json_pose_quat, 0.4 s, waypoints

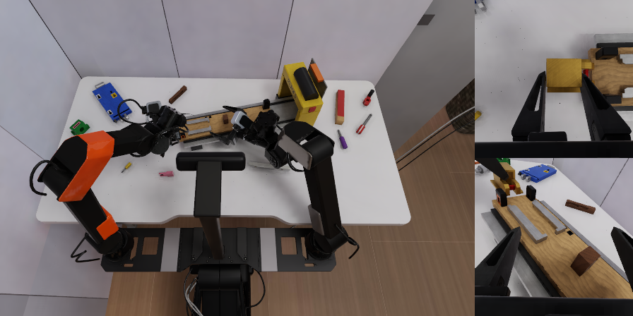R 375 4 99, 47 88 -9, 87 -44 23, 97. L 338 185 93, 68 14 -72, 23 -97 2, 35. Camera -178 -37 896, 46 -2 -89, -1 -100 2
{"right": {"position": [0.375, 0.004, 0.099], "rotation": [0.278, -0.586, -0.449, -0.615], "gripper": 0.097}, "left": {"position": [0.338, 0.185, 0.093], "rotation": [0.034, -0.922, -0.109, -0.370], "gripper": 0.035}}

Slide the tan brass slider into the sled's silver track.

{"left": {"position": [0.340, 0.178, 0.096], "rotation": [0.026, -0.920, -0.122, -0.371], "gripper": 0.000}}
